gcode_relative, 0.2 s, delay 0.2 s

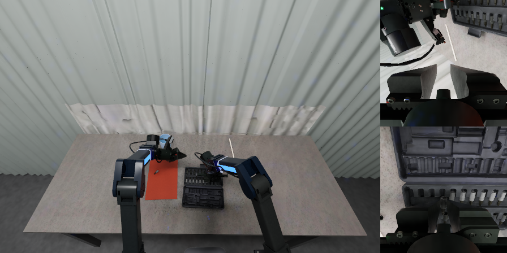R 390 -66 49, 12 0 -99, 7 100 1, 11. L 458 84 204, 18 -87 -47, 30 50 -81, 22. Camera -56 67 1016, 67 -2 -74, -3 -100 0

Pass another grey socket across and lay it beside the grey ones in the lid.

T1 G91 G1 X-0.2 Y0.7 Z-4.1 A0.0 B0.0 C0.0 S0.0
T2 G91 G1 X0.0 Y0.0 Z0.0 A0.0 B0.0 C0.0 S21.9
